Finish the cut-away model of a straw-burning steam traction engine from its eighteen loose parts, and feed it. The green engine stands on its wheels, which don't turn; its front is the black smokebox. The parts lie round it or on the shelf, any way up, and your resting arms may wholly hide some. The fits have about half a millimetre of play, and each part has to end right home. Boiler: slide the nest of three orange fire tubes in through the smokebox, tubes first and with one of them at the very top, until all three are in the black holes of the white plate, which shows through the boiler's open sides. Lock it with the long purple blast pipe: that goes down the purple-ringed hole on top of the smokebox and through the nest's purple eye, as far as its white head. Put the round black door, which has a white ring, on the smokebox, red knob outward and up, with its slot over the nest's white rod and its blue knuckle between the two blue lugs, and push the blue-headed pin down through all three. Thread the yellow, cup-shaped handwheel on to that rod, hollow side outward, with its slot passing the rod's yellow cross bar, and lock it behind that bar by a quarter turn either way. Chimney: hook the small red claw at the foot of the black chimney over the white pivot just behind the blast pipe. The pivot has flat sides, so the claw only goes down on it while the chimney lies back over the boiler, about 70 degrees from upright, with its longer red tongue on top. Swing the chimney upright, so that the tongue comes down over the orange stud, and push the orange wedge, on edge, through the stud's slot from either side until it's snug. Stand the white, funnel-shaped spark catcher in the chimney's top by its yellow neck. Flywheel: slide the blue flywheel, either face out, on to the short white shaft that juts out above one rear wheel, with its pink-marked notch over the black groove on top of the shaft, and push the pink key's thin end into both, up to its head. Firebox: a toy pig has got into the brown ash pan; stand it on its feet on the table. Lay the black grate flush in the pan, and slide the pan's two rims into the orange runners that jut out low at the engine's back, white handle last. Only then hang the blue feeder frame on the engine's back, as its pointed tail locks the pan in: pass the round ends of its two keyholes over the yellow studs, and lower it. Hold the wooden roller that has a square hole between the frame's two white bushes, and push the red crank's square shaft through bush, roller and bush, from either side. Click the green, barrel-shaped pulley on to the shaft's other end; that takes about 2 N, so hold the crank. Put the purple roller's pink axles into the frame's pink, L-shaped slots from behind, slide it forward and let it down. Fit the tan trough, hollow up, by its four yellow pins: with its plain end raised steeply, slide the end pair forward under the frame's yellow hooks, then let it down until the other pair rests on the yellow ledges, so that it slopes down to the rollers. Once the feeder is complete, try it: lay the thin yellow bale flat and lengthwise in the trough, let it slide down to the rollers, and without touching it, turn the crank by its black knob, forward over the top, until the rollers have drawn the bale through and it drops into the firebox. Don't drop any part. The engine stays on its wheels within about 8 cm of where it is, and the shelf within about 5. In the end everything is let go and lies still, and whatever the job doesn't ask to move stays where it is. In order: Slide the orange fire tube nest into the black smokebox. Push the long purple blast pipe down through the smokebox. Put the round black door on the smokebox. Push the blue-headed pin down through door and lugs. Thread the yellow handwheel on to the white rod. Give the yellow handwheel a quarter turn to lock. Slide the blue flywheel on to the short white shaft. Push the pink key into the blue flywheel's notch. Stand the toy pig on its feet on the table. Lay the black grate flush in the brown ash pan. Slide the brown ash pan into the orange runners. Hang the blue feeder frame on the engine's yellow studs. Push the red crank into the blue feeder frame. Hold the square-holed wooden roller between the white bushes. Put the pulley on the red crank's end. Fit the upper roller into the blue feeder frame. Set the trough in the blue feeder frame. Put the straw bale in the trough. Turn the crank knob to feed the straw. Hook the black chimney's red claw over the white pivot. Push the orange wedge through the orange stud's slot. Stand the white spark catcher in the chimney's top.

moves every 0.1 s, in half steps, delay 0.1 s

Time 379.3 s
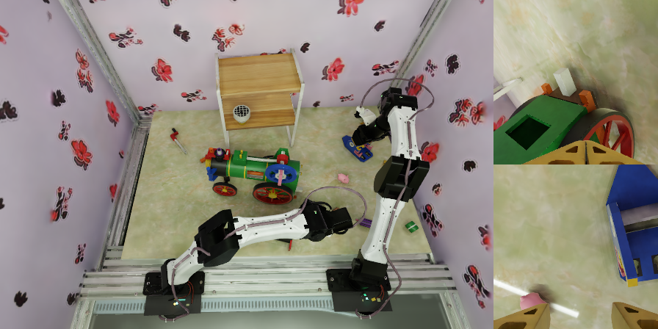C558 R607707406481596519591510541035 L546711340505575566455561434000

R534522522505478485500
R530522519505482488500
R527522519503484489500
R529522522505486488500
